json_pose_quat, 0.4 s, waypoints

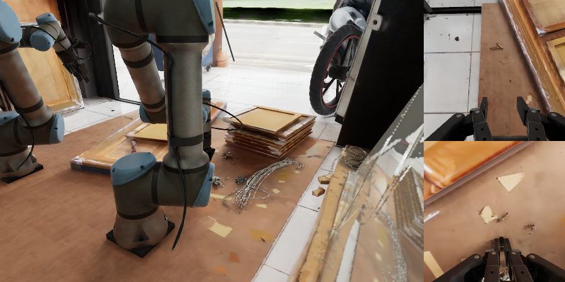R 370 -306 13, 0 0 -100, 98 -22 0, 10. L 434 436 282, 43 0 -90, 0 -100 0, 49. Camera -442 -845 575, 78 47 -41, 52 -85 0
{"right": {"position": [0.370, -0.306, 0.013], "rotation": [0.000, -0.780, -0.625, 0.002], "gripper": 0.010}, "left": {"position": [0.434, 0.436, 0.282], "rotation": [0.001, 0.976, 0.000, 0.218], "gripper": 0.049}}

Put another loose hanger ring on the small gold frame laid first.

{"right": {"position": [0.373, -0.304, 0.059], "gripper": 0.000}, "left": {"rotation": [0.000, 0.976, -0.001, 0.219], "gripper": 0.050}}
